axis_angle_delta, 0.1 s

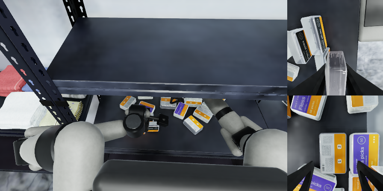R 542 -74 69, 2 38 -92, 100 -5 0, 70. L 326 74 117, 9 -3 -100, -99 8 -9, 29. Camera -33 41 783, 63 4 -78, 5 -100 -1

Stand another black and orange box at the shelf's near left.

right position: -0.1 -0.3 -0.8; rotation: -0.43 0.58 -0.69 0.7; gripper: 7.0
left position: 0.3 2.5 -3.7; rotation: -0.13 0.38 0.92 5.9; gripper: 0.0
